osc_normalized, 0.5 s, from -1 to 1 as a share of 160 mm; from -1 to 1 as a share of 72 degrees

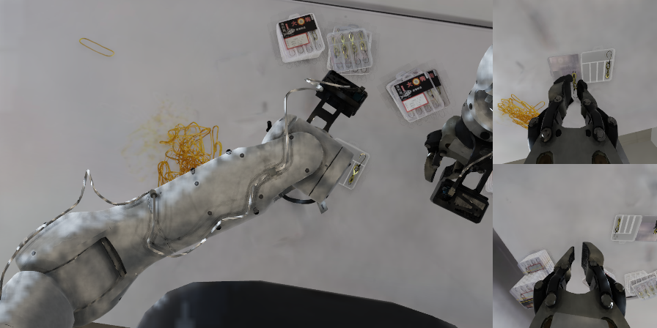R 390 -258 90, -36 13 -92, 31 95 1, 13. L 404 -69 45, 24 -13 -96, -44 -90 1, 7. Camera 189 15 1028, 18 3 -98, 14 -99 0

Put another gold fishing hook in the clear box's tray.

[0.001, -0.009, -0.002, 0.000, 0.000, 0.000, 0.79, 0.021, -0.159, -0.093, 0.003, -0.004, 0.022, 1.00]
